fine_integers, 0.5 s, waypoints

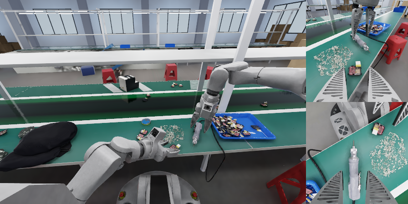R 310 -238 72, 5 9 -99, 45 89 10, 68. L 196 -70 47, 52 -63 -58, -76 -65 1, 67. Base. Camera -240 23 583, 86 1 -51, 0 -100 -1
31005,-23774,7195,7179,30212,1524,6793,19605,-6960,4715,22584,-10423,11625,6742,0,0,0

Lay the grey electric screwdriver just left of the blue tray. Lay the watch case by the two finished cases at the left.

31370,-23310,2924,7194,30311,1507,6094,21206,-8551,1953,22491,-10540,11623,6784,-27,-19,-3
